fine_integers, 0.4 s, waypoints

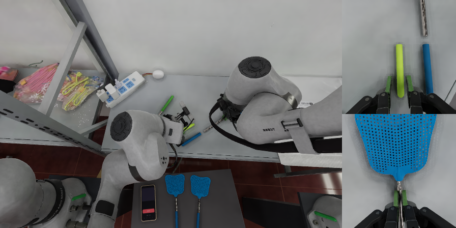R 357 -132 19, 7 -9 -99, -81 -59 0, 8. L 280 68 23, 29 -40 -87, -81 -58 -1, 27. Camera 66 71 654, 42 6 -91, 7 -100 -3
35685,-13198,1883,27519,-13920,1579,849,28013,6838,2280,25198,-13027,6662,2748

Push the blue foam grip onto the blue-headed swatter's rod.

35582,-13126,1679,27302,-14166,1697,24,24310,4992,4901,25130,-12996,6630,2702
